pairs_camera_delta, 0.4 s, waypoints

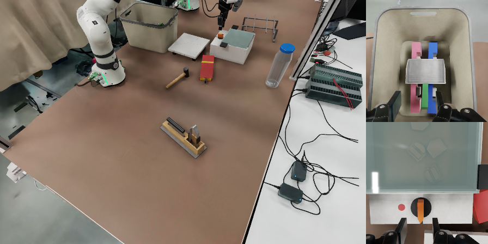R 252 -623 1294, 2 59 81, -44 73 -52, 38. L -191 -792 1230, -28 46 84, 39 -75 54, 50. Camera 851, -3 -59 -81

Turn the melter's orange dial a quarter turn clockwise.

R: position x=+4 y=+31 z=+43 rotation rx=+0.0 ry=+0.1 rz=-0.1 | L: position x=+0 y=+0 z=+2 rotation rx=+0.2 ry=+0.1 rz=-0.2 grip=-1
